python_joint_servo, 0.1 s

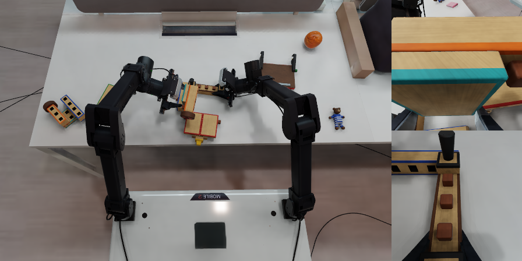R joints 14 135 96 -15 -52 -50, 489 -41 21, 14 85 -50, 99 -16 0, 31. L joints -9 121 96 -56 61 99, 402 88 116, -8 -87 -48, -94 23 -25, 63. Camera -42 57 907, 36 -1 -93, -1 -100 1
right.servo_j([0.251, 2.365, 1.681, -0.267, -0.908, -0.873])
right.gripper.move(0.031)
left.servo_j([-0.165, 2.110, 1.675, -0.979, 1.061, 1.735])
left.gripper.move(0.063)

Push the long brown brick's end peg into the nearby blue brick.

right.servo_j([0.249, 2.364, 1.685, -0.274, -0.915, -0.876])
right.gripper.move(0.000)
left.servo_j([-0.150, 2.143, 1.727, -1.030, 1.060, 1.750])
left.gripper.move(0.023)
